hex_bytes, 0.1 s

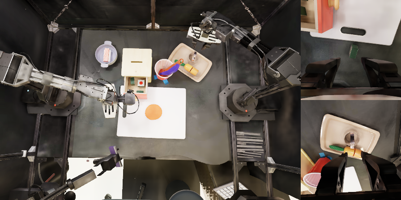R 234 873 441, -1 100 -1, 96 0 -28, 29. L -190 909 155, -1 100 -3, 8 -3 -100, 44. Camera 1019, -1 98 20, 100 1 0

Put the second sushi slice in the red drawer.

8008008008008008007E37E1815849810808867438
